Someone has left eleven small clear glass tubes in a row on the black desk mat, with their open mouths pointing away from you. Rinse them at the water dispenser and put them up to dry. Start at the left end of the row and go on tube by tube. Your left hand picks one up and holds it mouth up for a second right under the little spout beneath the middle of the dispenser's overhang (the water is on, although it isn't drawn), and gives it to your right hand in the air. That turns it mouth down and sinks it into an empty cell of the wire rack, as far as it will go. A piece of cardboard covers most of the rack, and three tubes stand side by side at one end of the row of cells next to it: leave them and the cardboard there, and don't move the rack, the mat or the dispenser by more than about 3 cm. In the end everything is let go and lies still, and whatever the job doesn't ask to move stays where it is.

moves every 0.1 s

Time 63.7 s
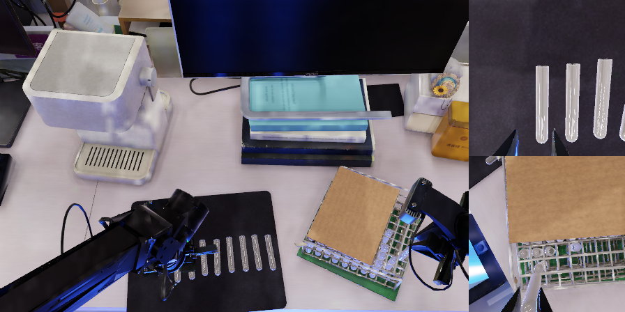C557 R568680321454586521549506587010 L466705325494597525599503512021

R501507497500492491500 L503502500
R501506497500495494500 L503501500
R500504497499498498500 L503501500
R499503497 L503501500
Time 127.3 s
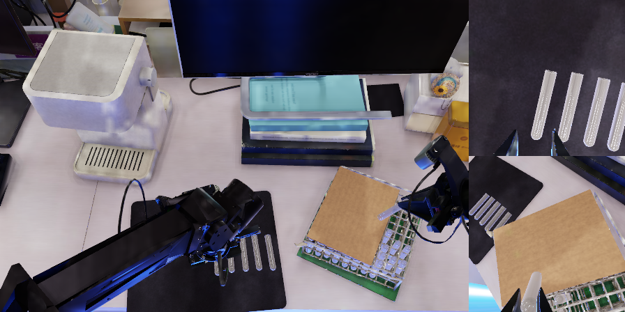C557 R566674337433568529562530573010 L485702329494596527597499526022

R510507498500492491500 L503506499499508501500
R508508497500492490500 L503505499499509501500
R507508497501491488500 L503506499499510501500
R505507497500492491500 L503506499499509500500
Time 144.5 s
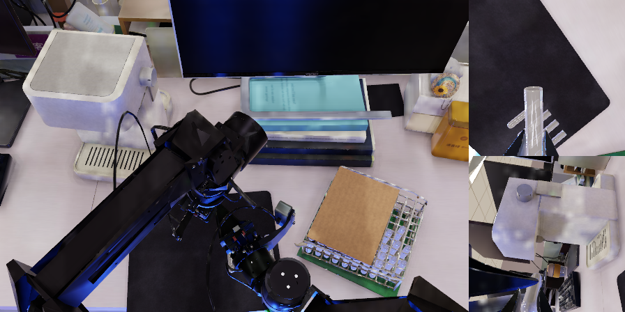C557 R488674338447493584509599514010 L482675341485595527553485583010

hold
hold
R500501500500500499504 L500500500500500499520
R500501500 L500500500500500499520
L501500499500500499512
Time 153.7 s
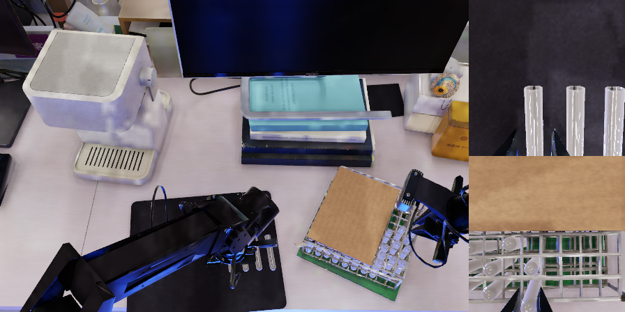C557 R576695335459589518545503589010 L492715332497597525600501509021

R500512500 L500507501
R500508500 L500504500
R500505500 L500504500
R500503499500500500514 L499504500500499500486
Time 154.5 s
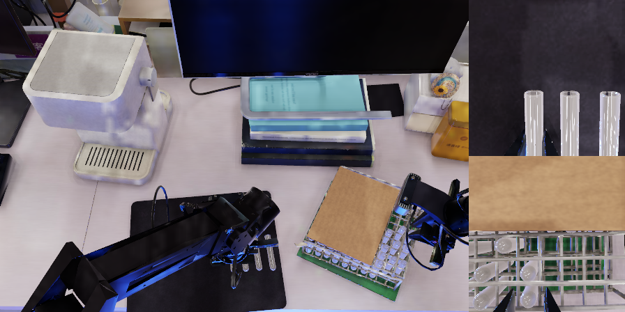C557 R576698335459589518545502589019 L493715333498597526600500508010

L496503499
R500496500 L496497499502500501500
R500492500 L495491500504500501500
R501482500 L487480503511501502500
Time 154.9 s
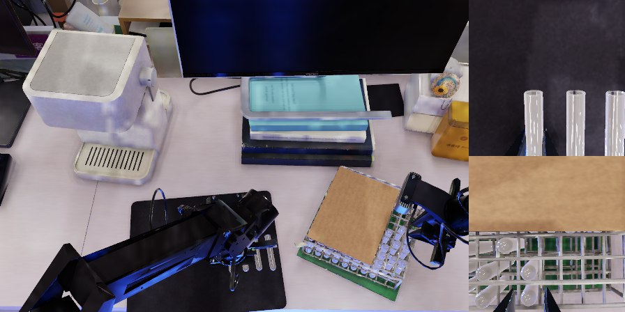C557 R576696335459589518545503589019 L491715332496596529600502509010

R500474499 L482469508517502501500
R500473498 L480464516519502499500
R500477497 L478468520517502498500
R500480497 L473473519515502498500
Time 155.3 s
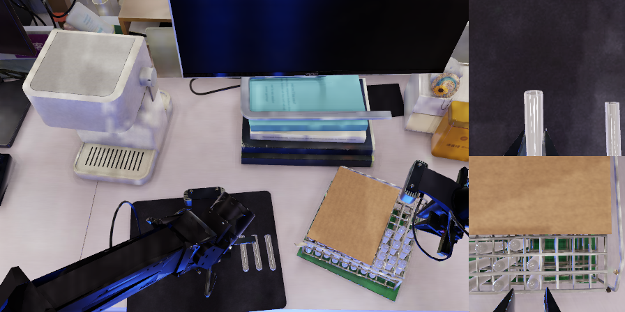C557 R576687335459589518545503589019 L481706336496589546600501508010

R500485498 L483478515511502498500
R500487498 L483479516512503499500
R500487498 L478480518513503499500
R500485499 L471478521515502499500
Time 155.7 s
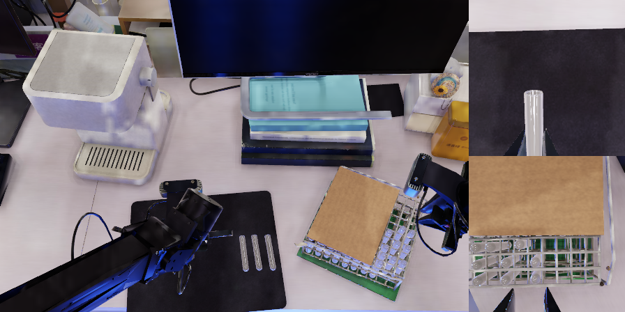C557 R576683335458589518545503589019 L471701341496583556600500506010

R500489498 L482480518512502498500
R500493498 L483481518512503498500
R500494498 L479482520513504498500
R500493499 L473480523515503499500
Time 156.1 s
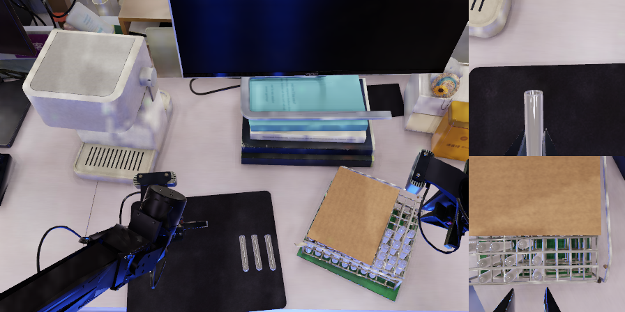C557 R576680335458589518545503589019 L460698346497575566600499505010

R500494499 L484481519512504498500
R500496499 L485482520513504498500
R500498499 L480482522514504498500
R501498499 L475481525516504499500
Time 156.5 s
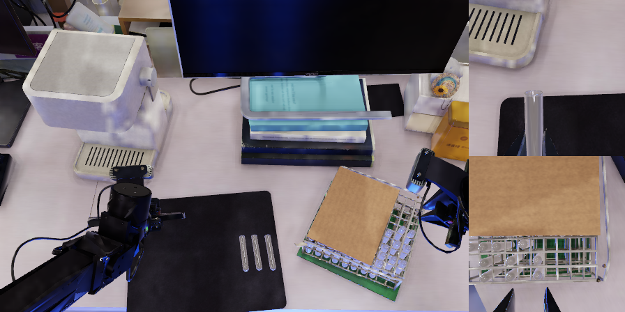C557 R576679335458589518545503589019 L450696353498567575600498504010

R501498499 L485480521513504498500
L486481522513504498500
L481482525515504499500
L475482528516504500500
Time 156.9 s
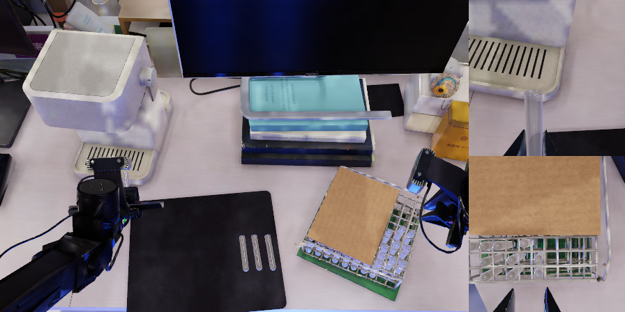C557 R576679335458589518545503589019 L440694360500557582600497503010

L485482523513504499500
L487481525516505499500
L485482528519505500500
L486483524517504500500
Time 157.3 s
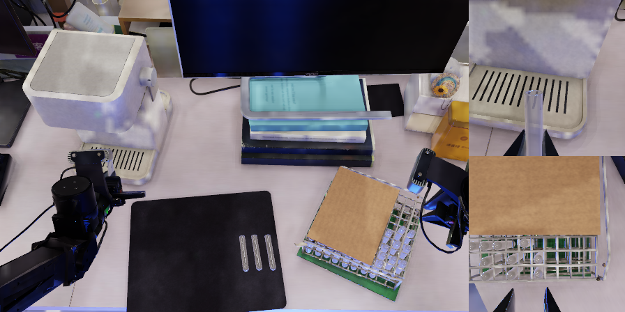C557 R576679335458589518545503590019 L432693368501544590600496500010

L490480525519504500500
L491480527521505500500
L494481520517504500500
L498478520519504501500
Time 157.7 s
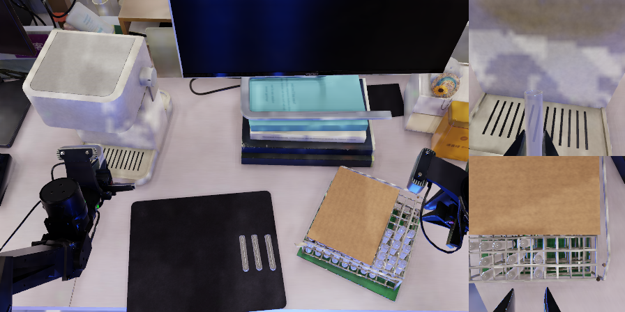C557 R576679335458589518545503589019 L428693375503529596600496498010

L499478522521505501500
L499481516517504501500
L501478514518504501500
L503478515519504501500
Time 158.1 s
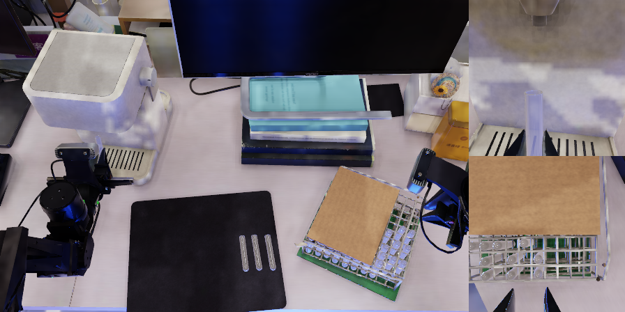C557 R576679335458589518545503589019 L426692381505513599600496495010

L502481513518504501500
L503480511518504501500
L504480509517504501500
L504481508516503501500
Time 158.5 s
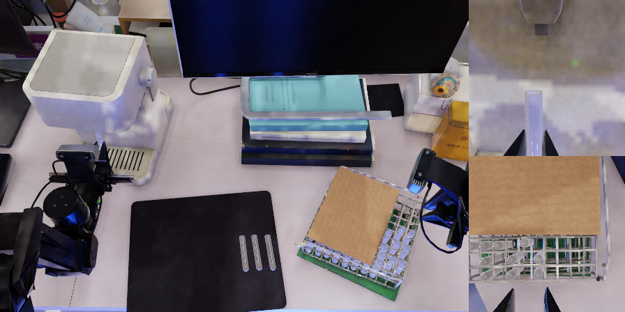C557 R576679335458589518545503589019 L426691385507498600600498493010

L504481508515503500500
L504483507513503500500
L504484504510503501500
L504485501507502501500
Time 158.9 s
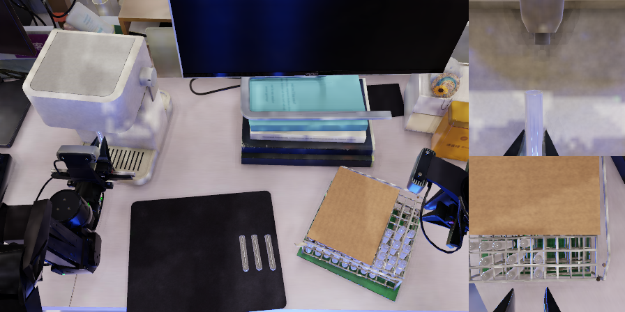C557 R576679335458589518545503589019 L426690387508488599600498492010

L505485501505502501500
L504486501505502500500
L504487501504502500500
L504487500504502501500
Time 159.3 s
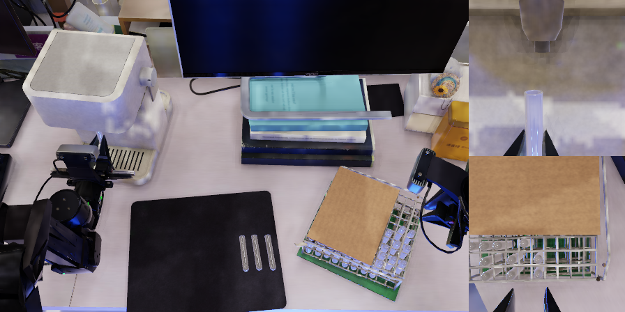C557 R576679335458589518545503589019 L426689387508487599600498492010

L504490500503502501500
L503491500503501500500
L502494500
L501497500
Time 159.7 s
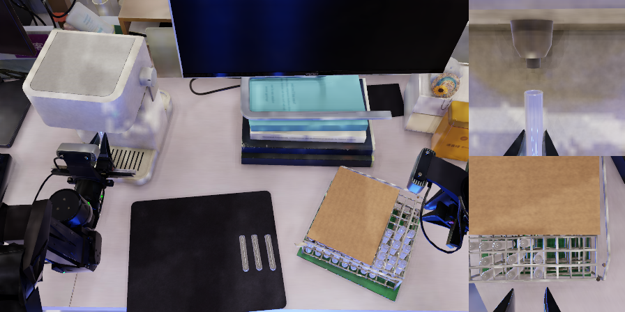C557 R576679335458589518545503589019 L427687387510485598599499490010

hold
hold
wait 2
R496497499499503503512 L499500495498499499500
R492495499499505507512 L499501490496498498500
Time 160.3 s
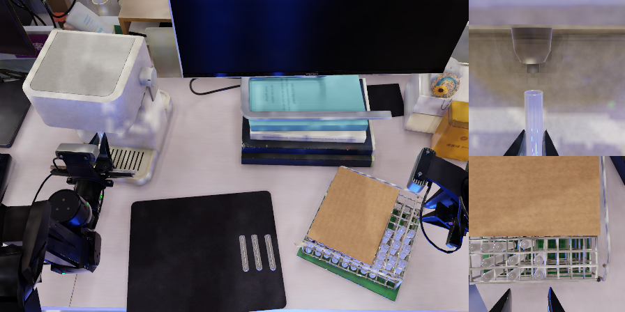C557 R575678335457588519546504589026 L427686386509485598600498490010

R484492497497509513507 L500502482491495495500
R478491495496512516500 L502505476487493492500
R470491495496512517500 L509502472485492491500
R466491496496512516500 L514503470484491491500
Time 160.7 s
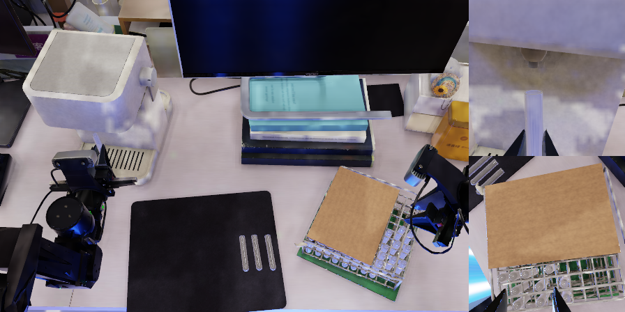C557 R567675333444580522555516582030 L430684376500498600599489499010

R473494498497509512500 L511505478487493493500
R474495499497509512500 L513506480486493493500
R469496498497510514500 L518505477484491492500
R473496499498508512500 L517503481487493494500
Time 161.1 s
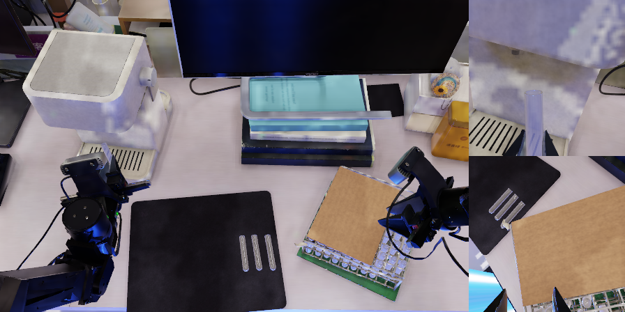C557 R556673331435571526560528575030 L437681367493512599598481509010

R473495501498509512500 L517506482486493494500
R469497500497511514500 L521505481484491493500
R473496500498508512500 L520502485487493494500
R474495502498509512500 L518504485486492494500
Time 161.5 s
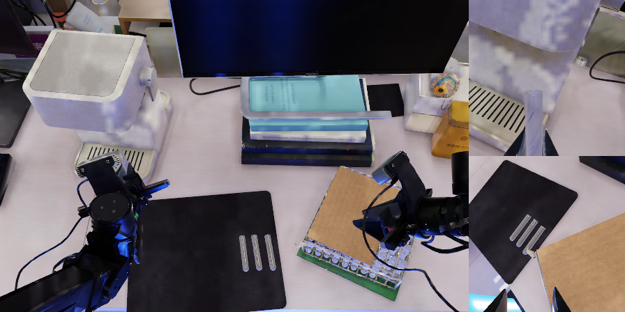C557 R546672330428562531563539567030 L445679362487527595595475520010

R469497501497510514500 L522504482484491493500
R474497502498508512500 L520502485487493494500
R474495504498509512500 L518504485487492495500
R469496503498511514500 L522503483485490494500
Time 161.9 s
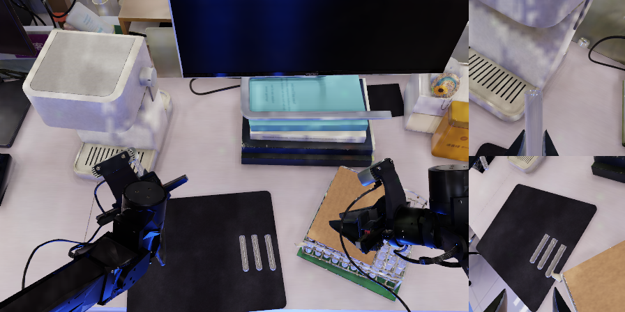C557 R535672329423552536562551559030 L455676357482542589590470532010

R474497503498509511500 L520502485487492495500
R476496506499511512500 L518506484486492495500
R471497506498512513500 L522505482484491495500
R476496505499510511500 L519503484487492496500
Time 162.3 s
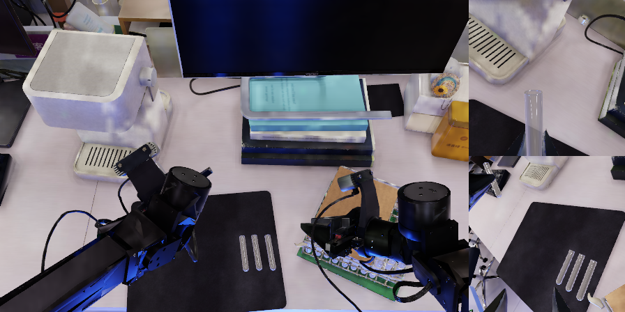C557 R524672328420542542560562551030 L466674352481557580584468543010

R475495507499511513500 L514505484486491496500
R469497507498513515500 L515505485484489495500
R476496506499510512500 L510505488488492497500
R477494508500511512500 L508507486487493496500
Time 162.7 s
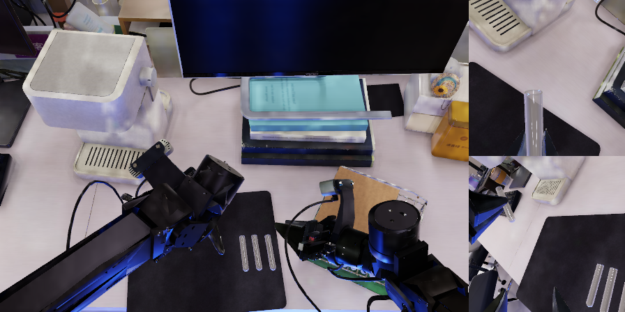C557 R514673329420532550555572542030 L473673348479569569577468555010

R470497509499513515500 L510506487484492495500
R477498507499510512500 L508505489487494496500
R482494509499512513500 L505508487486493496500
R479494510499514516500 L507506488484491495500
